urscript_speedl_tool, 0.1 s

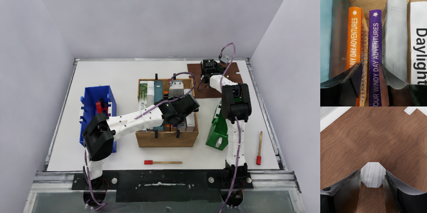R 343 901 755, 60 46 66, 74 1 -68, 32. L 60 782 468, -1 58 82, 100 -2 3, 29. Camera 944, 0 86 51, 100 0 0

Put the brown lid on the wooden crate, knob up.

speedl(in_tool([0.000, 0.000, 0.000, 0.00, 0.00, 0.00]), a=5) # right
rq_move(255) # right
speedl(in_tool([0.093, -0.018, -0.124, 0.00, 0.00, 0.00]), a=5) # left
rq_move(145) # left
